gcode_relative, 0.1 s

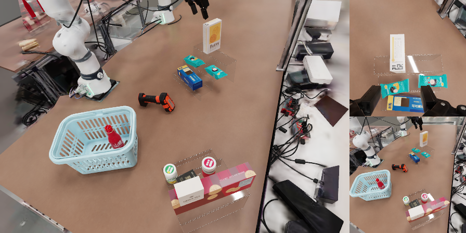R 562 290 366, 19 25 -95, 83 -56 2, 63. Camera 887 -608 738, -36 56 -75, 90 41 -12

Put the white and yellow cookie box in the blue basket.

G91 G1 X2.5 Y8.3 Z0.2 A-0.1 B0.2 C0.4 S63.7
